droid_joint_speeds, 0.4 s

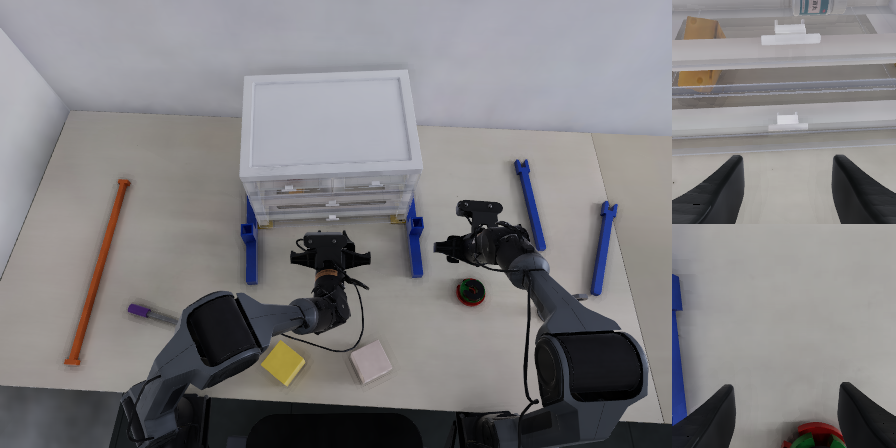R joints -1 98 -53 -2 31 8, 351 -266 77, 30 0 -95, -1 -100 0, 55. L joints -61 123 -59 -79 -49 35, 373 22 67, 87 3 -50, 4 -100 1, 47. Camera 10 -6 937, 41 2 -91, 5 -100 0

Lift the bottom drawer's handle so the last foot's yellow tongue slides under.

[0.32, 0.06, -0.10, -0.18, 0.02, 0.36, 0.44, 0.00, 0.00, 0.00, 0.00, 0.00, 0.00, 0.51]
